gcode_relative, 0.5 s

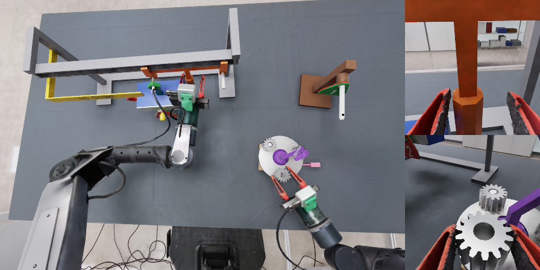R 266 -200 135, 85 46 -26, 48 -88 2, 42. L 548 52 196, 99 -13 -6, -13 -99 -3, 51. Camera 304 -8 717, 15 7 -99, -2 -100 -7

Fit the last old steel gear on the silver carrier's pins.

T1 G91 G1 X0.1 Y-0.2 Z-4.5 A0.0 B0.0 C0.0 S26.3
